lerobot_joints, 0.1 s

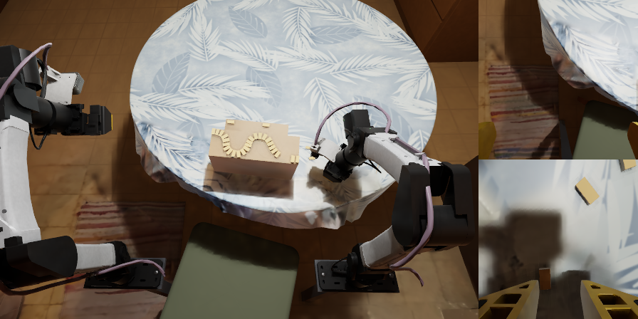R joints 1 91 52 -40 -8 -57, 299 -278 40, 18 16 -97, 85 -52 8, 29. L joints 13 77 98 -83 8 11, 279 353 305, 48 -2 -88, 1 -100 3, 93. Camera -112 -23 841, 48 3 -87, 2 -100 -2
{"right_j1.pos": 1.3, "right_j2.pos": 91.2, "right_j3.pos": 52.2, "right_j4.pos": -40.2, "right_j5.pos": -8.3, "right_j6.pos": -56.6, "right_grip.pos": 31, "left_j1.pos": 13.0, "left_j2.pos": 77.3, "left_j3.pos": 98.0, "left_j4.pos": -83.3, "left_j5.pos": 7.7, "left_j6.pos": 10.5, "left_grip.pos": 99}

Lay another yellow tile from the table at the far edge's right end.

{"right_j1.pos": 0.6, "right_j2.pos": 91.1, "right_j3.pos": 51.3, "right_j4.pos": -40.1, "right_j5.pos": -9.6, "right_j6.pos": -57.6, "right_grip.pos": 32, "left_j1.pos": 13.0, "left_j2.pos": 77.3, "left_j3.pos": 98.0, "left_j4.pos": -83.3, "left_j5.pos": 7.7, "left_j6.pos": 10.5, "left_grip.pos": 100}
